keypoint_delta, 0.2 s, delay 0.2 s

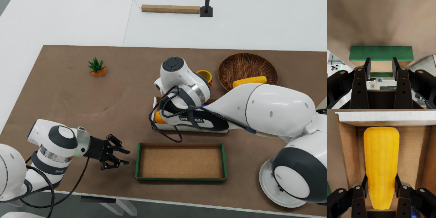R -8 913 518, 0 100 0, 11 1 99, 46. L -201 891 333, 72 69 -2, 3 0 100, 40. Camera 949, -5 85 52, 100 6 0

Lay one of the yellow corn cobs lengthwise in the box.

R500498499506500539497500459 L500500500500500495500500504
